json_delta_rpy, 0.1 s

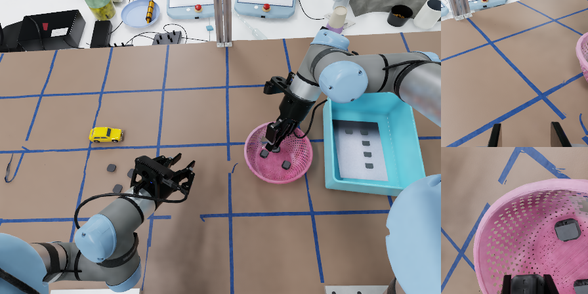R 490 -135 109, -41 36 -84, 48 -70 -53, 29. L 436 115 142, 73 -44 -53, -53 -85 -2, 42. Camera 167 -10 806, 42 4 -91, -2 -100 -5

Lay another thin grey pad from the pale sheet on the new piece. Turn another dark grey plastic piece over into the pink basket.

{"right": {"position": {"x": 0.8, "y": -4.7, "z": -3.5}, "rotation": {"roll": -2.1, "pitch": -2.1, "yaw": -0.8}, "grip": 0.00}, "left": {"position": {"x": 0.3, "y": 5.5, "z": -2.3}, "rotation": {"roll": 1.0, "pitch": 1.5, "yaw": -0.1}}}
